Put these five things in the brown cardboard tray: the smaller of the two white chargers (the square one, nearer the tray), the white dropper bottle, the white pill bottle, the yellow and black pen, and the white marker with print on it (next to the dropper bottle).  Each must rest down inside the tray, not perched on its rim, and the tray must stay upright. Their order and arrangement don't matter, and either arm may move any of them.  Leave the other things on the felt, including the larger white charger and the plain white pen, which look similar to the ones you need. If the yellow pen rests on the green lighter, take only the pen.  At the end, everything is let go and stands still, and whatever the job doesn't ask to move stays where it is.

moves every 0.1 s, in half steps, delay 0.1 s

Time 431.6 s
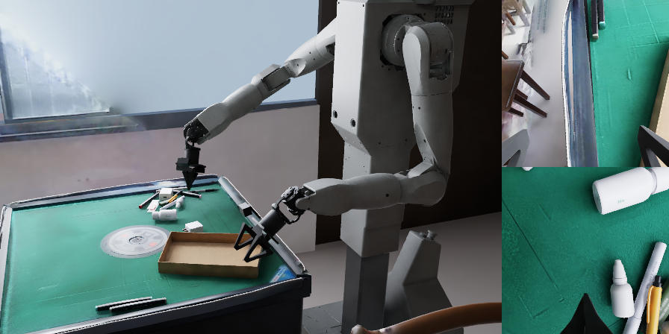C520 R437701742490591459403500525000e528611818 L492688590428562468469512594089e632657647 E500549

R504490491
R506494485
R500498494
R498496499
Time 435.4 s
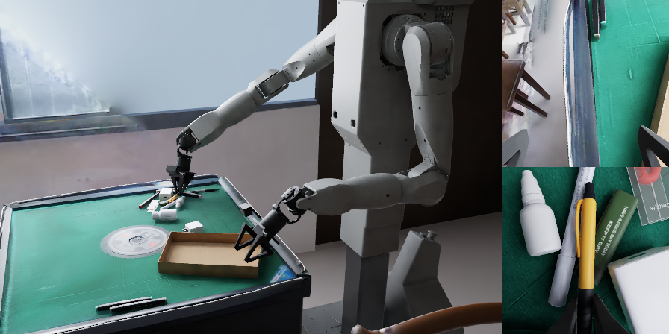C520 R427712759486591460406500534013e527614813 L492688590428562468469512594089e633657647 E500549

R514402475
R535426430
R554466396
R574498367498494499490
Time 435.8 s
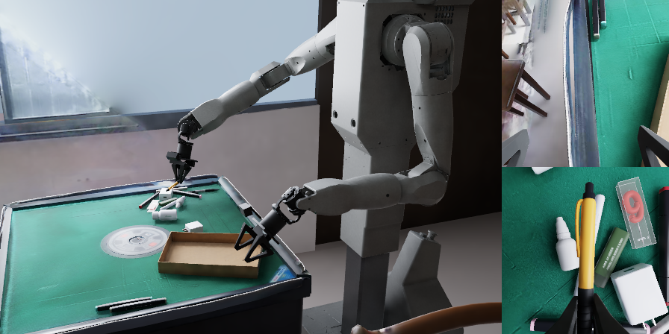C520 R429696749481591462407495537013e528611818 L492688590428562469469512594089e633657647 E500549

R589514354496490494490
R580510357497492497490e512550457
R569500362498492499490e509550452
R569498362498492499490
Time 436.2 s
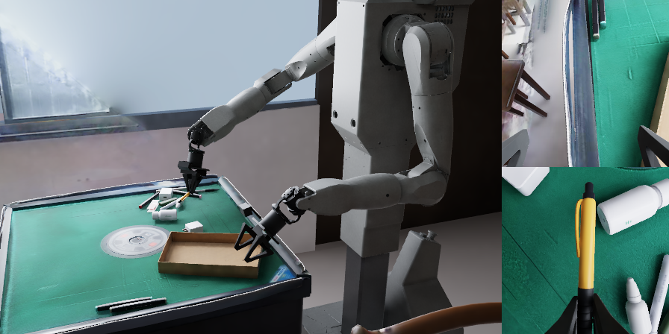C520 R445698721486591460405499531013e530618812 L492688590428562469469512594089e633657647 E500549

R571500362499492497490
R571500362498492499490
R570498360498492499490
R568494359497492501490
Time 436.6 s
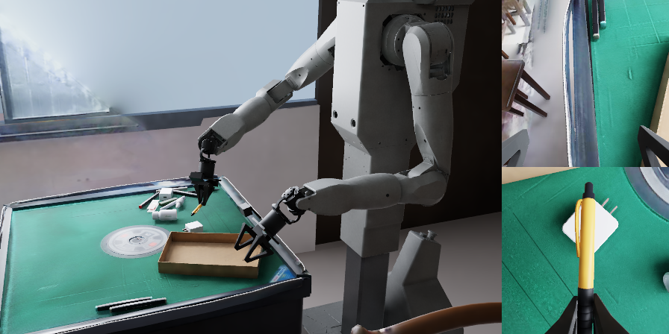C520 R459700696489591460404500527013e531626800 L492688590428562469469512594089e633657647 E500549

R566494358497492501490
R566492358498492499490
R568492359498494499490
R564492358
